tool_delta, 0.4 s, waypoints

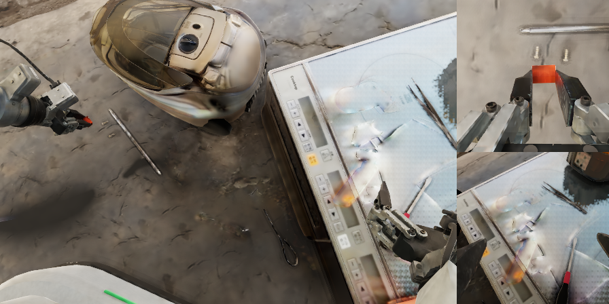R 222 481 58, 21 66 72, 96 0 -28, 101. L -400 790 276, 24 95 19, 62 -1 -78, 21. Camera 864, -7 97 24, 100 7 0

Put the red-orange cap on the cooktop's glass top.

R500500500500500500501 L571614435493521514479
